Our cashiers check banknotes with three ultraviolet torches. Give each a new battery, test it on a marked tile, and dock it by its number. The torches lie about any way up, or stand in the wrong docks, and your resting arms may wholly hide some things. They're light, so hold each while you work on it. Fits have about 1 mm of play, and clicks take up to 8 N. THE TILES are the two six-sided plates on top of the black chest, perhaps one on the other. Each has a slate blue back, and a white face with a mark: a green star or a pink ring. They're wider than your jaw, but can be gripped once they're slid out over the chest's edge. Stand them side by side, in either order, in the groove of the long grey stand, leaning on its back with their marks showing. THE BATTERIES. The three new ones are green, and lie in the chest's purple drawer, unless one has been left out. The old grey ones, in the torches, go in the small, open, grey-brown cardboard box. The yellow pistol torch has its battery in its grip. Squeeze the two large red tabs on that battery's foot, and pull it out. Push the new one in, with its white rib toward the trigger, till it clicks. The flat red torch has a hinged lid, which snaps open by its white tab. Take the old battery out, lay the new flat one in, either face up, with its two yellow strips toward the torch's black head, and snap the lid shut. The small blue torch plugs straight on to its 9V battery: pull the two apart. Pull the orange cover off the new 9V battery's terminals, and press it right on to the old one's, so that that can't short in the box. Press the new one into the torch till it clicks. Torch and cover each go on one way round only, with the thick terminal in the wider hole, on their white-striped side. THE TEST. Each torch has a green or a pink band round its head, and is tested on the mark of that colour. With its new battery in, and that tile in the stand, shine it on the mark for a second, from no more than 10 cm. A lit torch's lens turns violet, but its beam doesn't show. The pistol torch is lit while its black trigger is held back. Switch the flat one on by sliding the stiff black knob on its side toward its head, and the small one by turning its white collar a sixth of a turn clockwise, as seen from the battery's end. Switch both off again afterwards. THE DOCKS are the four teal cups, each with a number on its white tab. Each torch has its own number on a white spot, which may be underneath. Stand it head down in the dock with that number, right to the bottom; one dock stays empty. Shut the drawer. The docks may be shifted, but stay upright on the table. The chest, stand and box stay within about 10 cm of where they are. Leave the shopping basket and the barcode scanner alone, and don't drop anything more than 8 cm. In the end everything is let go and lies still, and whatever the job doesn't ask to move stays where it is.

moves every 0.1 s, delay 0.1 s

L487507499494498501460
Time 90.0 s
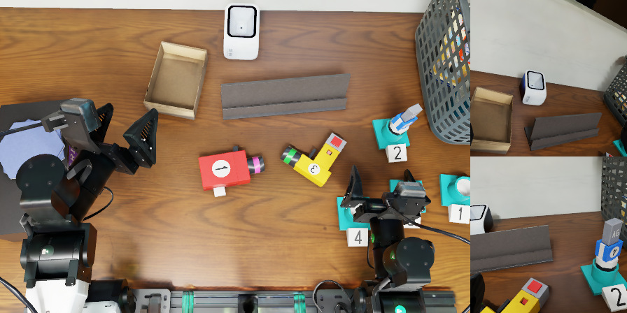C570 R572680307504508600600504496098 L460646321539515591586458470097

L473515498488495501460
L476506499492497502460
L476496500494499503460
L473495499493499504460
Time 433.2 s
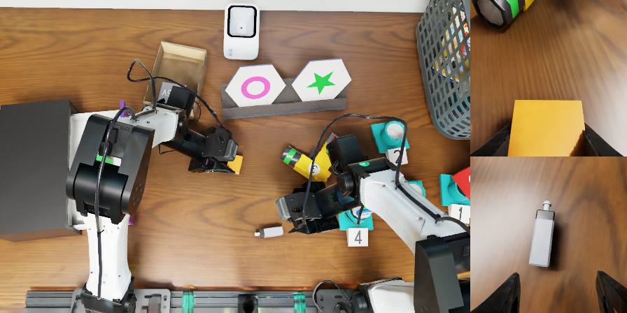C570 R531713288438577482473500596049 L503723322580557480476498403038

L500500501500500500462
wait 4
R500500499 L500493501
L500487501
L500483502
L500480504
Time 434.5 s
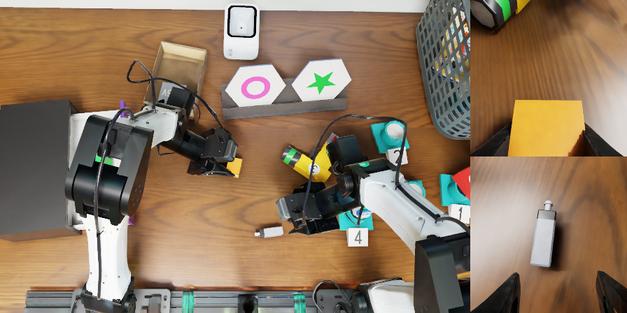C570 R531713288438577482473501596049 L503721320580556477477493403038

L502474510507500499490
L502477510506500499490
L502480510506500499490
L502482509506500499490
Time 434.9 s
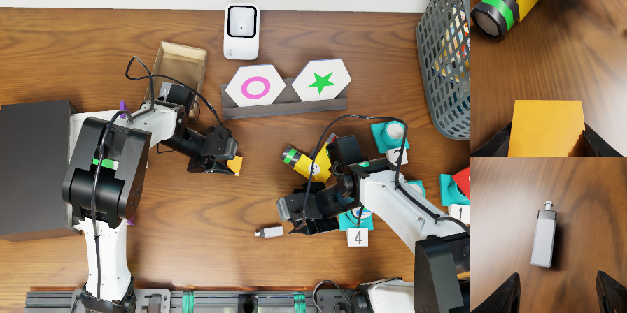C570 R531713288438577482473501596049 L503719320580556477477494403038

L501482509506500499490
L501482509506500499490
L501482509506500499490
L501485508506500499490
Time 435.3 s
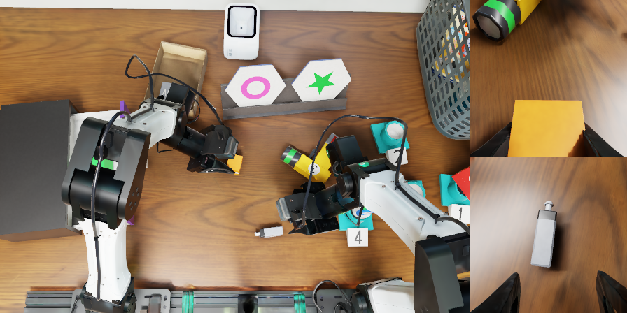C570 R531713288438577482473501596049 L503717321580556478476495403038

L501492504504500500490
L500498501
hold
hold
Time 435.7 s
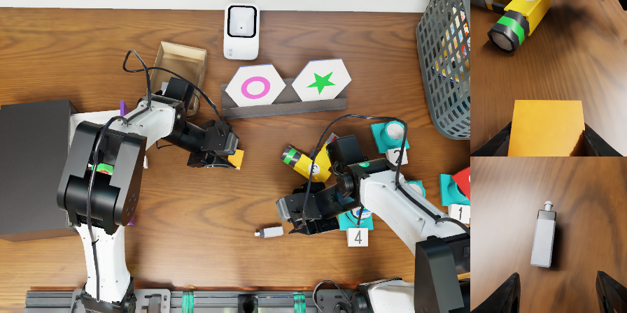C570 R531713288438577482473500596049 L504714322580556480476499403038

hold
R498506495500506494500
R496513489501510489500
R495517488500512488500
R496518492497513489500
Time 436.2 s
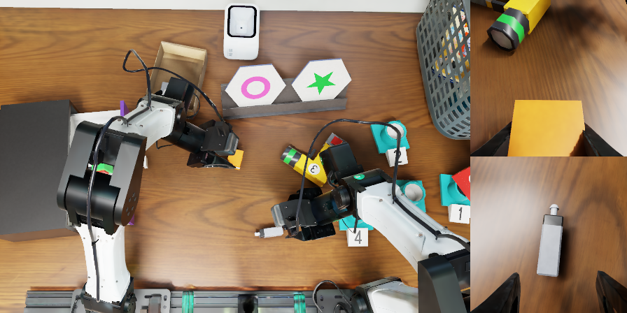C570 R529715285441580486475498597049 L503714322580557480476499403038

R498517495496511491500
R498514497497509493500
R498512499498506496500
R498510501499504497500
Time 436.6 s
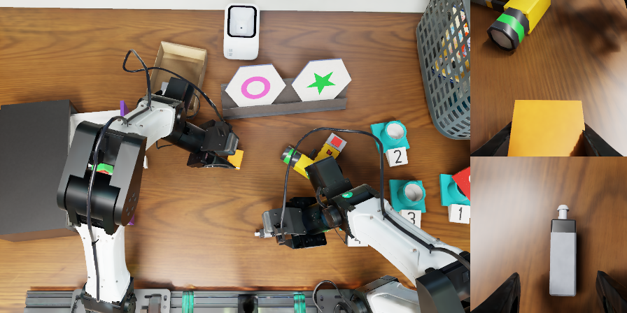C570 R527719283447584490483501598049 L503714322580557480476499403038

R498510501498503498500
R497511499498502498500
R498513498497501498500
R499511497497501498500
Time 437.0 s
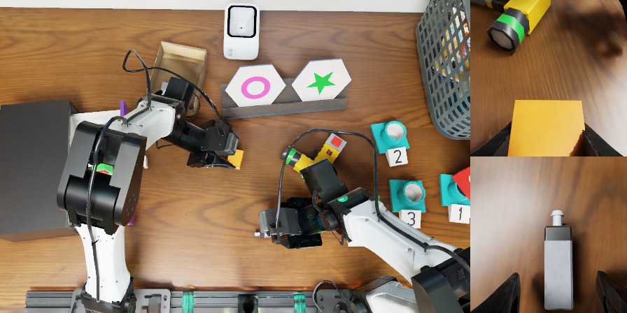C570 R525721283447584492485500599049 L503714322580557480476499403038

R501508498498501498500
R501506499
R501505500
R501504501
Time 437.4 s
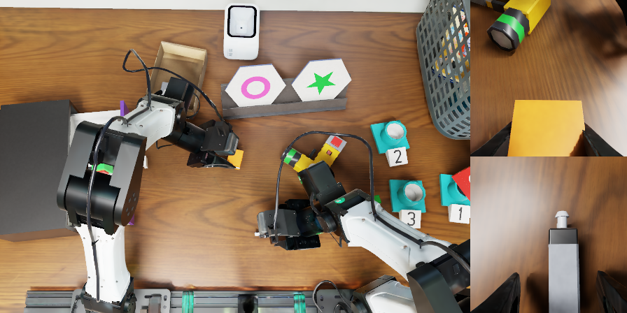C570 R525722282447584491485501599049 L503714322580557480476499403038

R501505500
R501504500
R501503500
hold
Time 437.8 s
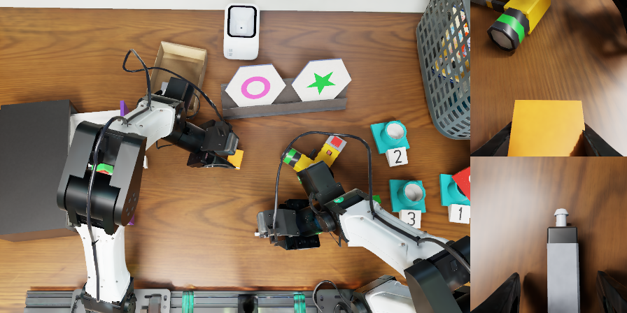C570 R525723283448585491485502599049 L503714322580557480477499403038

hold
hold
hold
R500500500500500500460
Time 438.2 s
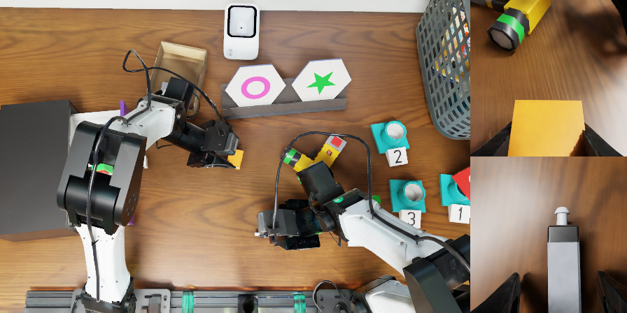C570 R525724283448585491486502599049 L503714322580557480477499403038

R500500500500500500460
R500500500500500500472
R500500500500500500483
R500500500500500500483
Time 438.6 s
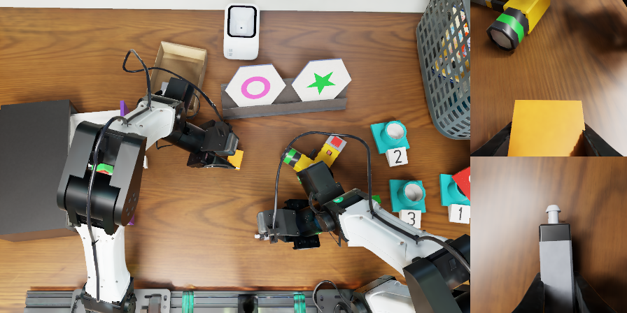C570 R525724283448585491486502599018 L503714322580557480477499403038

R500500500500500500483
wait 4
R500485500
R500471501
R498460515506499503490
R493453534514498506490
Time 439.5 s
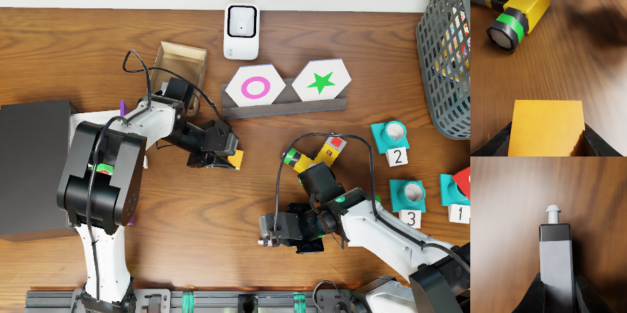C570 R527721280451586486486508599018 L503714322580557480477499403038

R494463531513497506490
R497470535515496506490 L501488503497497500490
R499473539517495507490 L502477507494493500490
R500473542518495508490 L503470510494491499490
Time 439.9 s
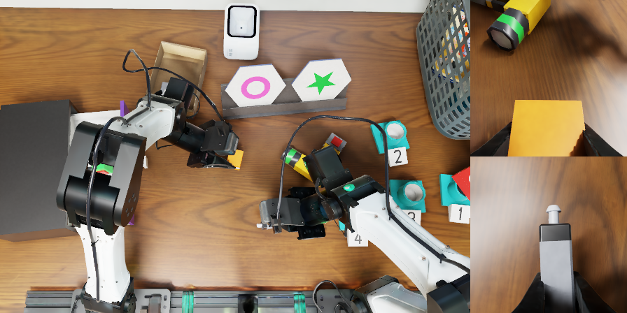C570 R526712288447585495484496599018 L503713322580557480478497403038

R500474541518494508490 L505461515493489498490
R498474542518493508490 L505456518491487498490
R497474542518493508490 L506452520491486497490
R497473543518492508490 L507450520490485497490
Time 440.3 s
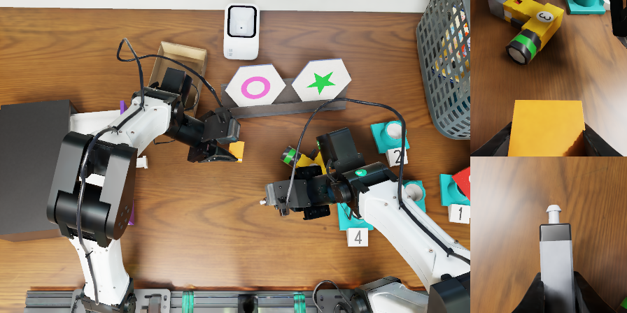C570 R527706301443582507482479596018 L504703324581556484488489401038

R498473543518492508490 L506449519489485497490
R498472542518493509490 L506450519489485497490
R498471542519493509490 L506456519489485497490
R499470543519492509490 L506463519488484497490
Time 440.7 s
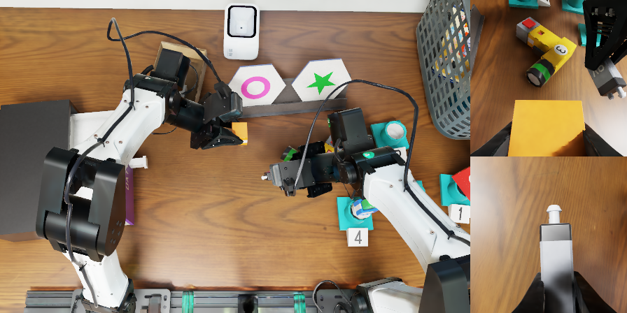C570 R527701314438576517479462590018 L506690329583554492503480402038

R499472540518493508490 L505470517488485498490
R499471541518493508490 L505476518488485498490
R499470541518492508490 L505480520489484498490
R500471540517493508490 L505483519490485498490
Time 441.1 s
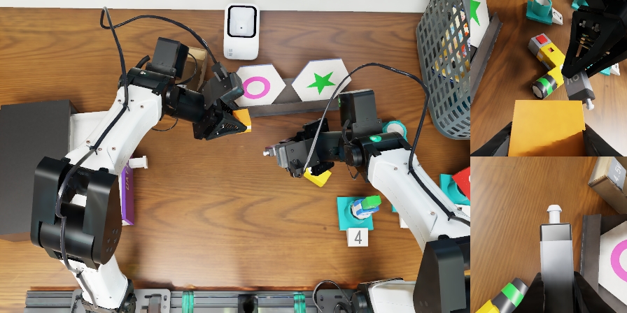C570 R527695326432569527477446581018 L507683333585553497517467407038

R500471540518493508490 L505487518489485499490
R500470541518493508490 L504491518489484499490
R500471539517493508490 L504494517490485500490
R501472535516493507490 L502496515489485501490
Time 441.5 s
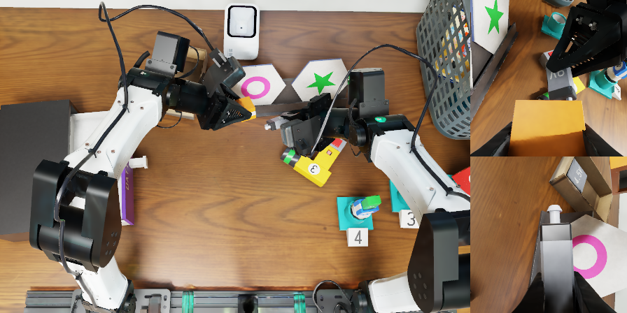C570 R528690340427559534477432569018 L508680338586551505530458414038

R501474531515494507490 L502500512489487501490
R501475528514494506490 L501501512491488501490
R501478523511495506490 L501501510492490501490
R501480519510496505490 L500502509494491501490
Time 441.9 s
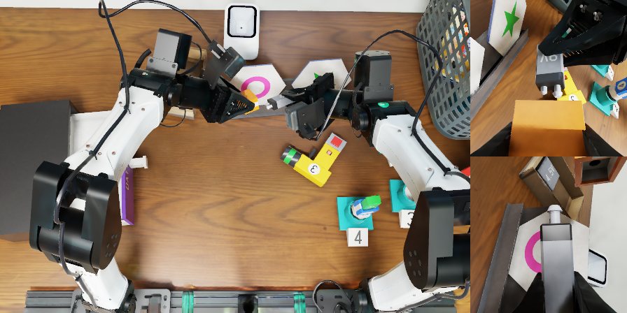C570 R528685349422550538478422559018 L509679341585551510539450423038

R501483514508497504490 L500502507496493501490
R498484510506497503490 L499502505498496501490
R496485507506497503490 L499501504499497501490
R494484507506498503490 L500501504
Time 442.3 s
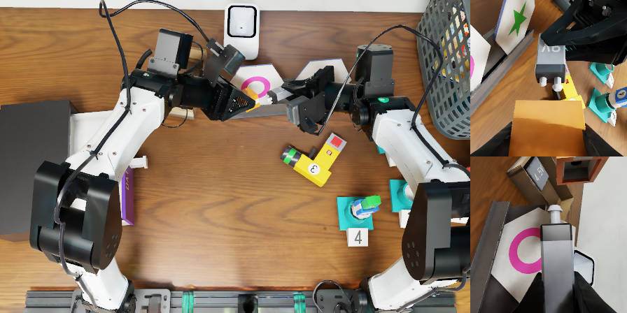C570 R527684352421547539479419555018 L509679342585552512543446428038

R491486505505498503490 L500501504
R491487504504498503490 L500501503
R490489502503498503490
R492491501501498502490
